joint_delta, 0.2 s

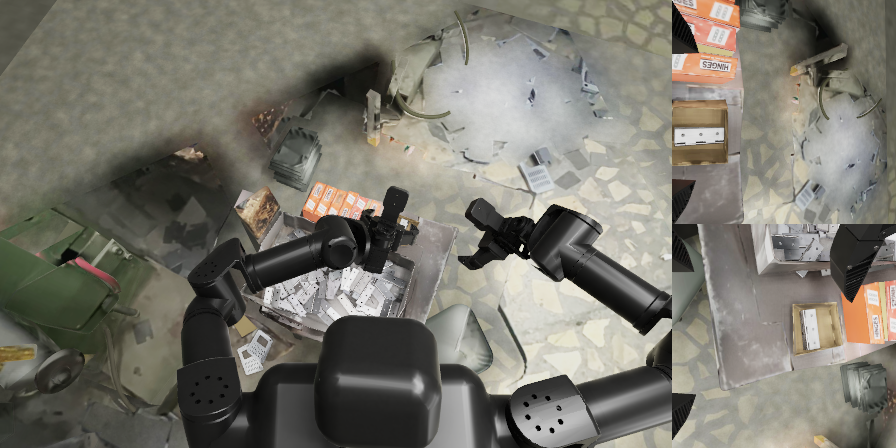R joints -76 -75 91 -116 -54 48 26, 423 -269 134, 22 36 -91, 87 -50 1, 91. L joints -55 19 -74 -96 98 35 66, 487 -85 133, 59 -23 -77, -37 -93 -1, 94. Camera 17 45 1310, 36 1 -93, 1 -100 -1

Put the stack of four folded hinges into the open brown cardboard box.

done
